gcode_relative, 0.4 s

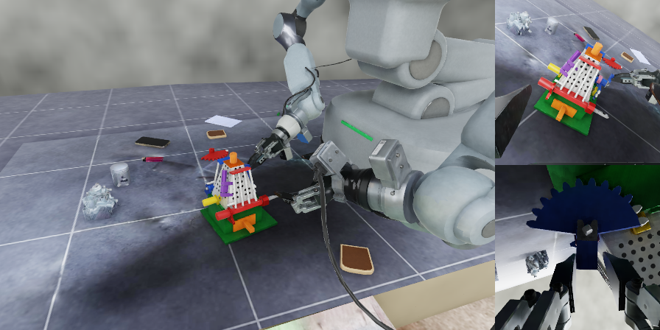R 365 -57 119, 81 32 -48, -22 94 26, 27. L 395 264 273, 37 -89 -27, -79 -45 41, 101. Camera 642 747 584, -28 -83 -48, -95 31 0

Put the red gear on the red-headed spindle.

T1 G91 G1 X-21.1 Y-33.7 Z11.0 A-1.5 B1.0 C1.1 S26.2
